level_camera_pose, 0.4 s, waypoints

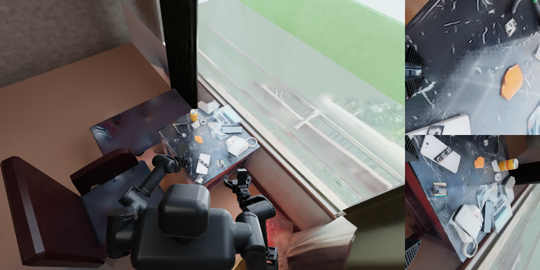R 216 1126 464, -6 60 80, 99 -3 10, 94. L -79 1337 653, 18 84 52, 94 0 -34, 12. Camera 1354, 2 84 54, 100 -3 0
R554781366494560580599497510094 L480834413518584552594500466012

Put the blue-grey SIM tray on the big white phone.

L482830411518584551594500467000
